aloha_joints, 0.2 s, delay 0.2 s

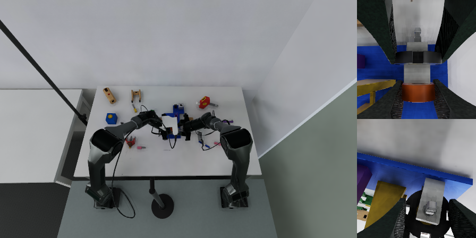R joints 18 116 -62 65 41 47, 345 -47 44, 13 66 -74, -97 -7 -23, 47. L joints -33 114 -74 -36 38 81, 343 -2 46, 14 -44 -89, -99 -8 -12, 34. Camera -120 -36 980, 50 -1 -87, 0 -100 1
[-0.569, 1.995, -1.296, -0.621, 0.655, 1.420, 0.36, 0.322, 2.016, -1.076, 1.128, 0.718, 0.818, 0.50]

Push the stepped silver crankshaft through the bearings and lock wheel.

[-0.573, 1.993, -1.293, -0.631, 0.649, 1.427, 0.32, 0.321, 2.016, -1.075, 1.127, 0.718, 0.817, 0.70]
